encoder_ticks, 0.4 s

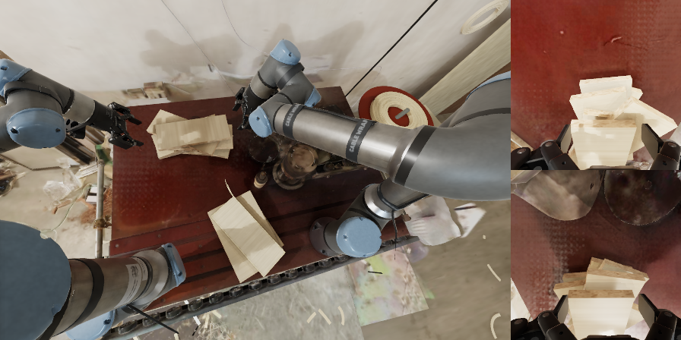R joints -59 -104 -110 -42 113 122, 516 -87 149, -1 44 -90, -100 -3 0, 88. L joints -72 -96 -113 -69 65 -72, 508 268 151, 1 -45 -90, 100 3 0, 87. Camera 97 5 776, 30 -18 -94, -22 -97 11
1379,860,798,1572,3331,3435,88,1226,952,761,1267,2782,1225,87

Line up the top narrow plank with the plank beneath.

1408,846,816,1548,3284,3458,18,1184,944,752,1316,2830,1174,20
